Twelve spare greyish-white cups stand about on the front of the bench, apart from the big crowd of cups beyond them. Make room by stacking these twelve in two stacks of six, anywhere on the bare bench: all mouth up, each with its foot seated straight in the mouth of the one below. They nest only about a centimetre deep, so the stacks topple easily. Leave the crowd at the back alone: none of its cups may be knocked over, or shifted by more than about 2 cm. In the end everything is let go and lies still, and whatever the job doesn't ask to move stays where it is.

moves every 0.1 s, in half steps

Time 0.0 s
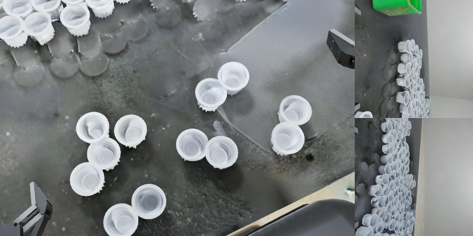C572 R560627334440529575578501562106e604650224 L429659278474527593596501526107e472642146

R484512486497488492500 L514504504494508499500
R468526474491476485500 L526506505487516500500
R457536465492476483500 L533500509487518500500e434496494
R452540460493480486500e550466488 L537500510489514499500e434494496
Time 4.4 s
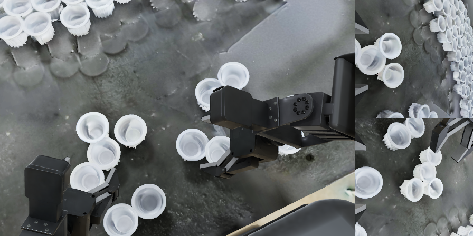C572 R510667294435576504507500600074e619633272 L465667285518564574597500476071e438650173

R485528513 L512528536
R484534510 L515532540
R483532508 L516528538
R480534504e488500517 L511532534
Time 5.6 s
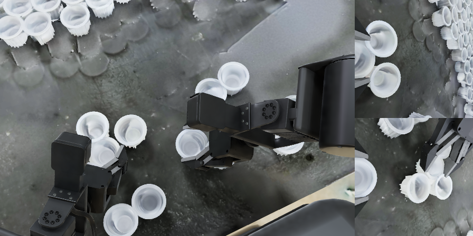C572 R504679296436577504507500600053e615634274 L468678295519564574597500476053e436650179

R501458498500500500492 L500466496497500501492
R506436511 L500456504499508502490
R514430522 L499460506499516502490
R518440524 L495468506500514504490
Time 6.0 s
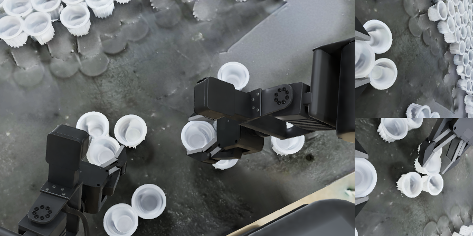C572 R507669298436577504507501600053e616632277 L468672295523566571595499469053e433649184

R531460534503494499490e535442529 L493470506498520505490
R547476541502486496490e558412533 L497468503495530506490e423456544
R541492541505492494490 L488476508498520508490e435460532
R531498528504484491490 L481480509498520508490
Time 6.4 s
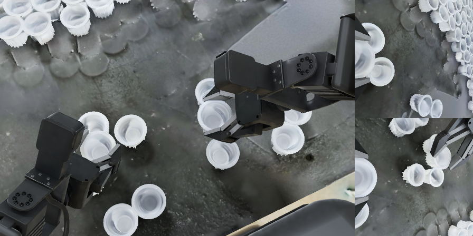C572 R514664304438578499498500600053e623620281 L468667295533569564589501454053e422642190

R534498522502470490490 L491480500493530506490
R541496536506468487490 L476478504493532510490
R535500529504470486490 L475482506496532509490
R519498520503482493490 L477490507498518508490e454444519
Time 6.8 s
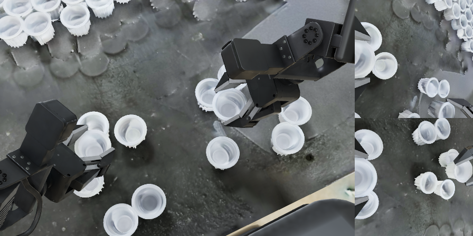C572 R520664309445583488477498597053e625610286 L466664294544573553576501435053e410631196

R517498516503482493490 L480496504497518507490
R518498513503476493490 L486496502495524506490
R515498516503480493490 L480496506497520507490
R515500511502482492490 L485496504498518505490
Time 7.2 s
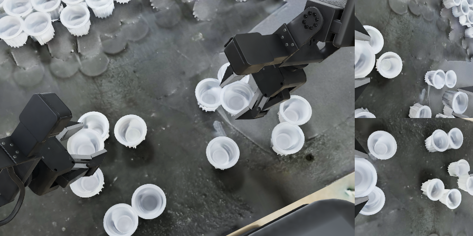C572 R523663311451586483464498593053e625607287 L464664294548576544566501425053e404623198

R509500509502482495490 L488498503496518505490
R507500508502482495490 L489498504496518505490
R506500505501484494490 L491498505498514505490
R506498507502480495490 L490498502498520505490
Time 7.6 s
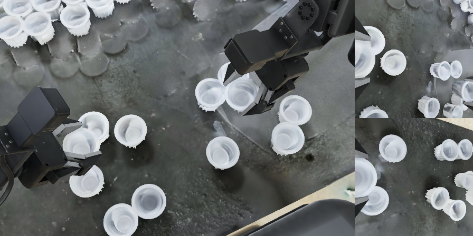C572 R526663313459588477450499587053e624607289 L463664294552579534554500416053e402618202

R506498507503472493490 L491498500495528506490
R504498506502480492490 L489498504495520506490
R498498504501492498490 L495496506499506502490
L499498506
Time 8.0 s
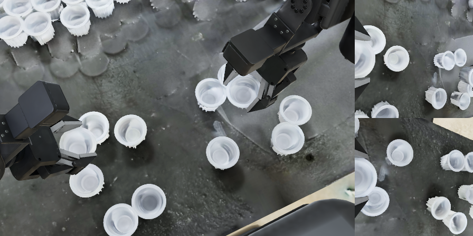C572 R527663314465590474441500580053e622607291 L461664294553581526544499410053e401615205

hold
hold
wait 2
R492502470 L524498511
R483500442 L546494523
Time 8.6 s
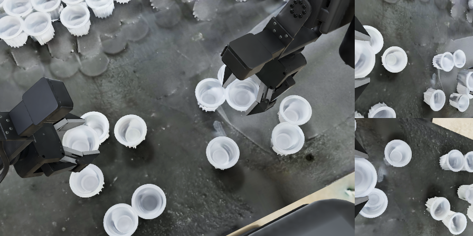C572 R526663311464590475441500581053e622607291 L464664296553581526545499411053e402617207

R483498435 L550492525
R481502436497498501490 L552496526503502499490
R476506432 L553502529
R475506434497498503490 L553504524502502496490
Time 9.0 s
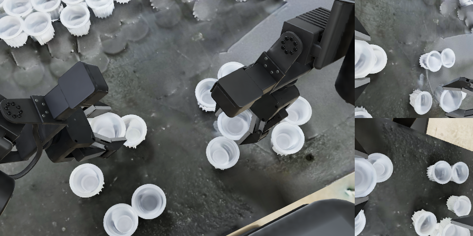C572 R522664299464590474442500581053e621610291 L475664301554580526544500410053e407621216

R478510448 L545508523
R479514460497498503490 L534514518
R483512470 L526512510501500498490
R489512482 L515512507
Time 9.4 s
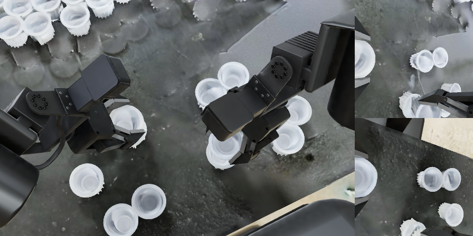C572 R518666292463589472441501581053e619613291 L481666304555579527544500410053e410623220

R491512487 L509514504
R492510488 L507512503
R493508490 L507510503
R496506494498500505490 L505508502502500496490
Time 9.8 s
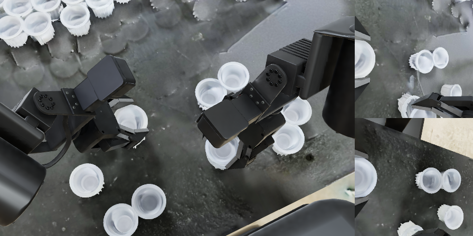C572 R517668290462588472441500581053e618614290 L482667305556578528544500410053e411625221

R497506497497500507490 L503506499503500493490
R504506502495500506490 L495508498502500492490
R504504502494500508490 L493508497502498492490
R506504505494502508490 L491508496504498491490
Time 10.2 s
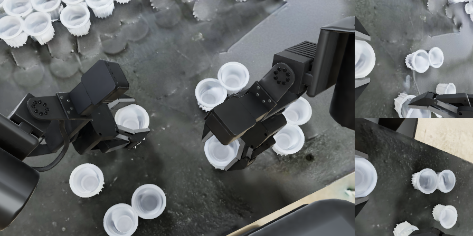C572 R517669290457585469441500581053e621614288 L483668305561574530544500410053e411626217

R506504505491500509490 L492508494505498489490
R505504504491500509490 L490508493503498488490
R506504505494502508490 L492506494503500488490
R505502502493500510506 L493504497503500488506
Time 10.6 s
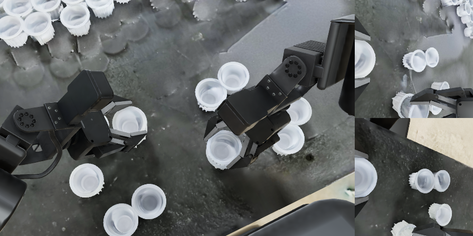C572 R518669291451579464441500580053e624612286 L482668305567567533544500410053e410628211

R505502502491500509500 L493504497505498489500
R503504503496502505507 L495504498502498495507
L497506497
R500504500501500498514 L500502500498500499514
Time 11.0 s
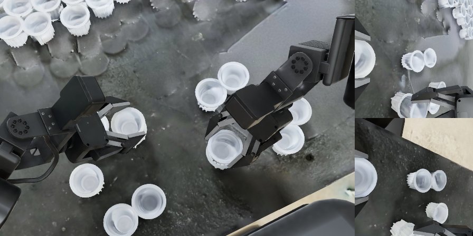C572 R518670291448577462441500581055e626612285 L481669305569564534544500410055e410629209

R500504500e498510495 L500504500
R499500497500500500524 L500502500500500500524
R497498497499500502517 L500500500500500500517
R497498497499500502510 L501500498500500500510
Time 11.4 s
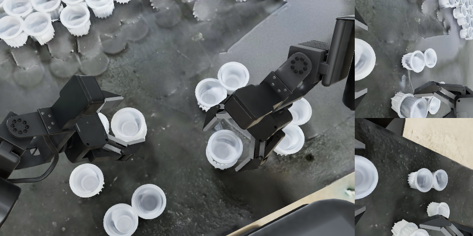C572 R518670291448577462441500581079e625613284 L481669305569564534545500410080e410629209

hold
hold
hold
hold
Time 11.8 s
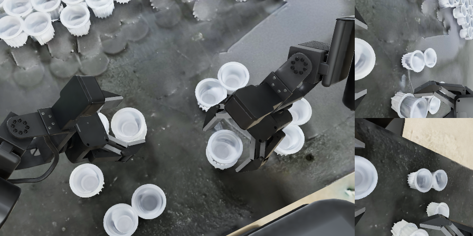C572 R518670291448577462441500581080e626612284 L481669305569564534544500410081e410629209

hold
R510484507 L491500496
R520470514 L482498492
R536460527500498500500 L471496487
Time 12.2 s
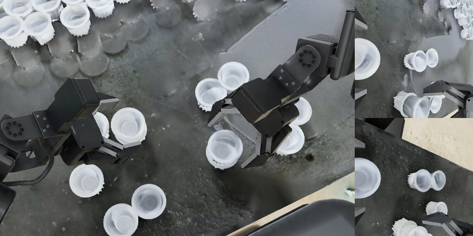C572 R521666292448576461441500580080e628609284 L479669303569564534544500410081e409628207

R544456533 L467496485
R541466536500500500500 L471500487
R548488535499498502500 L469498486499502502500
R559504538497496503500 L464498483498504504500
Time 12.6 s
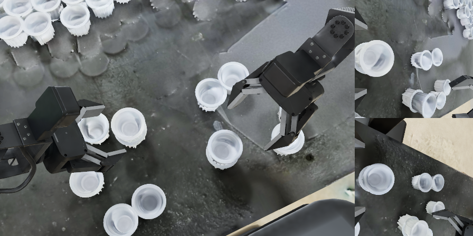C572 R529660298448575459438499578080e632600282 L472669300569565532543499410081e406625203

R563510540496498500500 L459498488500504504500
R561516539497498503495 L460498497499506506495
R561522539496496505495 L460500501498506508495
R562526537495496502500 L464498506499506506500
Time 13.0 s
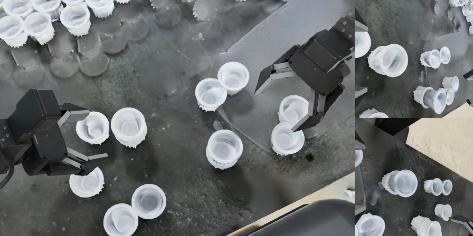C572 R541662306447572455435499576076e634597281 L465669298568568528539500408077e404622202

R558524533495496502495 L466500511498506508495
R550522530495496502500 L471502515498506508500
R543522526495498502500 L479500517499506506500
R524514515 L488500512
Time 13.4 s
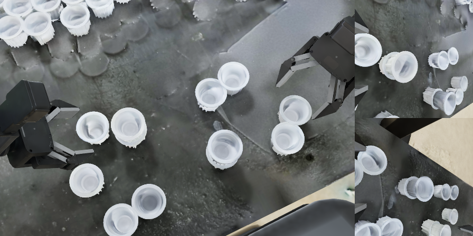C572 R550666311447569451432500574072e634599281 L460669300565572525535500406073e403620205

R519510511497498501500 L491498511499504502500
R521508512497496503500 L490500508498504504500
R521510516497498503500 L491500511500504504500
R517508512 L491500509500504504500
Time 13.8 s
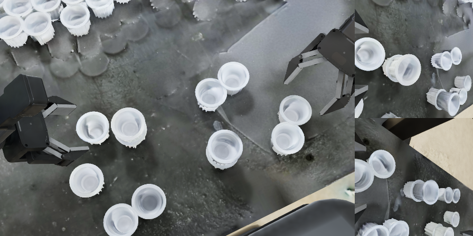C572 R555668313447568448430501572072e633602281 L458670301564573522533500406073e403620207

R511506509499500502500 L494500508
R510504507498498504500e495522498 L495498506498504504500
R510504507497496503500e493526497 L495500506498506504500
R510506507497498503500 L494498508500504504500
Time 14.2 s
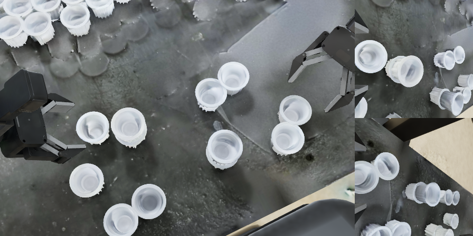C572 R557668314448566446429500570072e632605281 L457670302563575520530500405073e404619209

R509506509497498503500 L495500506500504504500
R509502509 L495498506498504504500
R501500507 L498498505
R500498504 L500498504
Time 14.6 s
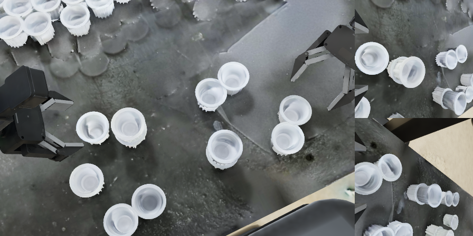C572 R558669315447565445428501569072e631607281 L456670303562576518528499404073e404619211

hold
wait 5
R484514486499500502500 L519514506
R469528472 L538526513
R471540467 L542536510
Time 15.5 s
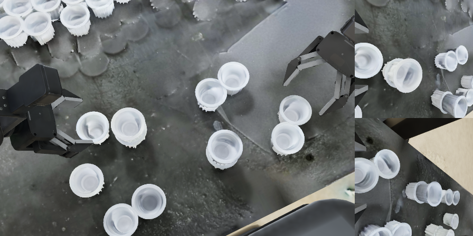C572 R554672313447565445428500570072e630609281 L460673305561577518528500404073e406621213

R480540471 L531540505
R489532482 L517534501
R496526489 L510524498
R499518497500500500472 L503514499500500500473
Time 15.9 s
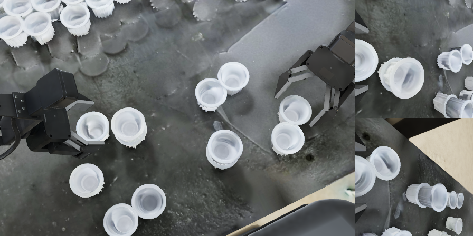C572 R552678310447564445428500569068e629612280 L463679306561577518528500404068e408624214

R499512497500500500472 L503510499500500500473
R499506497500498500482 L503504499500500500482
R499504497500500500493 L503504499500500500492
R499482497500500500493 L501486498500500500492
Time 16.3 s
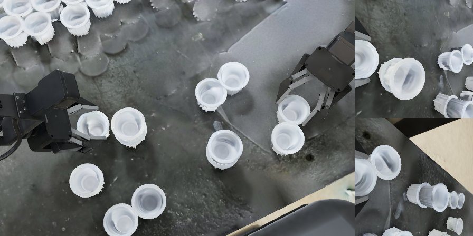C572 R552678310447564445428500569052e629611280 L464679306561577518528500404053e408623214

R502460496500500500493 L502468496500500500493
R492430494504504495490 L497440492500500504490
R480412491509508489490 L492424488498500510490
R458416481512508488490 L488420483498502514490
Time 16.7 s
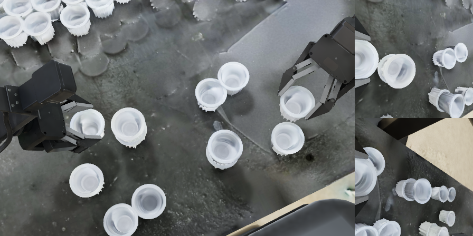C572 R549664310447568450432501573052e634600280 L463668303558580516529499404053e405619215

R442432473513508486490 L486426478499502517490
R443448472512508488490 L486440478499502517490
R448456479513508491490 L488450479497502516490
R463470485514510489490 L490462484496500518490
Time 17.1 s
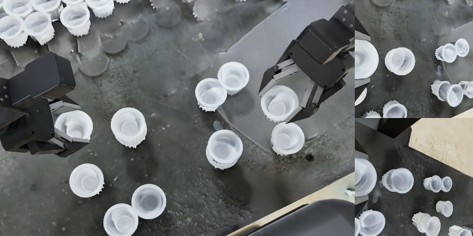C572 R538655305451577460439502579052e635593281 L460657299547587513529499404053e402612216

R470476489514510489490 L493470490498500519490
R484486493508504493490 L501482494499502511490e501494512
R491492496 L503492499
L503500497
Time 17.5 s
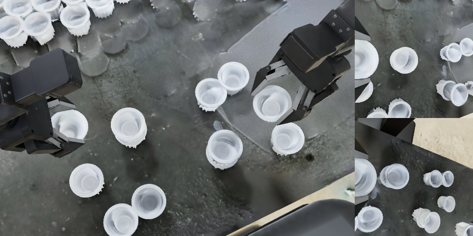C572 R535652304453581465441501581052e634594281 L459654298541590513528500404053e402610218

hold
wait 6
R475498482499500502490 L529500509499500497490
R453498463 L558498518
R458496467 L552498515
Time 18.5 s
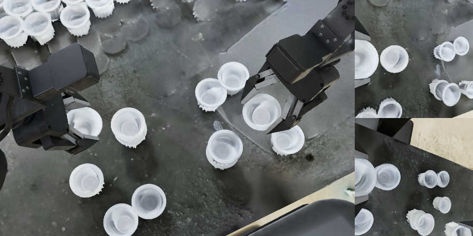C572 R530652300453581465441500581052e632598283 L466654299543590512528499404053e405612223

R458500467500498504490 L552500517502502496490
R452504465 L557504519
R455504464497498503490 L554504516
R462508472 L544510514501500498490
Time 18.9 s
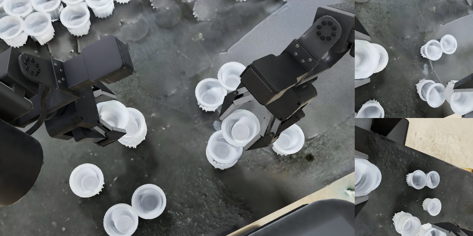C572 R522653294451580465441500581052e628606285 L476655302544589512528499404053e410615229

R469514477498500504490 L535512514
R476512480 L527514508
R488514488 L515514505
R491516491 L509516504
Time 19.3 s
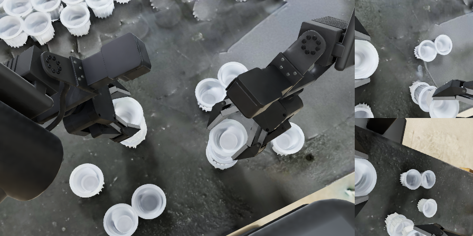C572 R518655291450579464441499581052e625610286 L480657304545589513528500404053e412617232

R493514492 L508514502501500498490
R494510493 L510510502
R497508497497500503490 L505508502500500496490
R499508497495500506490 L503506503501500494490
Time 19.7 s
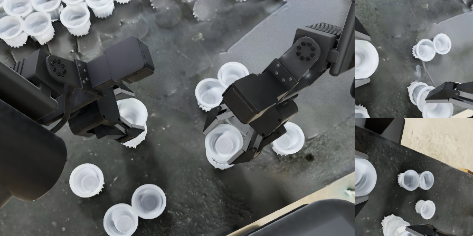C572 R516657290449578463440499580052e625611286 L482659304547587513528500404053e413619231

R504510502493502506490 L497506501502500490490
R506510505493502506490 L494506499502498490490
R508508506492502507490 L492508498502498490490
R508506506491502509490 L495506498503500488490
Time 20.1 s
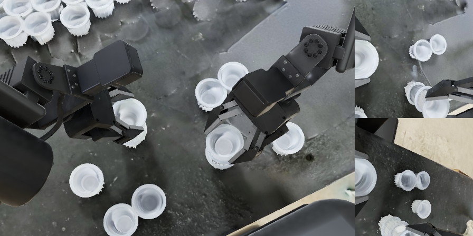C572 R517657290444572459440499580052e627611284 L482659304553583515527500404053e412621227

R508506506491502509490e512504483 L492506498502498486490
R508508506491502509490e509506484 L492506498502498486490
R505508502490502508506 L494506499503498488506
R507508503490502507500 L496504500502498490500
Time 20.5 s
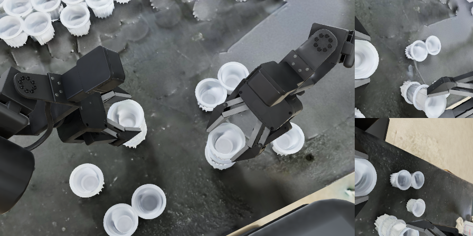C572 R517657291439565455440499580052e629611281 L481660304560578518528500404053e411624221

R505508502494502504507 L498504499501500494508
R504508502 L497504501
R504510502499502497514 L499504502500500500514
R504510502
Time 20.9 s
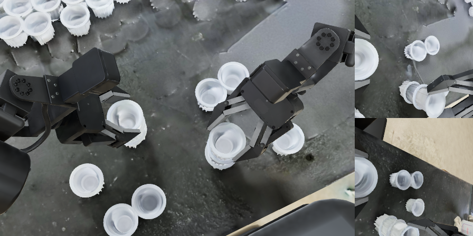C572 R518658291438564455441499580059e629611281 L480660304562577518528500404061e411625220

R502506501498500499525 L500502500500500500524
R500502500500500500518 L500502500500500500517
R498500499500500500511 L500502500500500500510
R501500498
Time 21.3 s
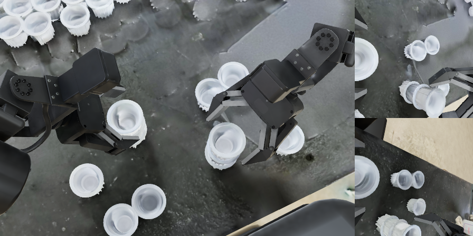C572 R518658291438564455441500581080e629611280 L481660304562577518528500404080e411625220

R501500498
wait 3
R511482509 L486482498
R521464516 L473466492
R540464527 L457458483503494497500
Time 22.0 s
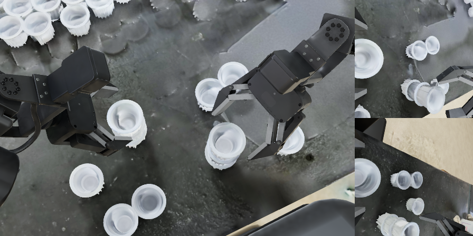C572 R521654293438564454441500580080e631606280 L477657302562576518528500404080e409623218

R557470530 L449462472505492494500
R557480530 L452474471502492495500
R555510523501502498496 L459502464503490493500
R561534517 L466524454505488489500
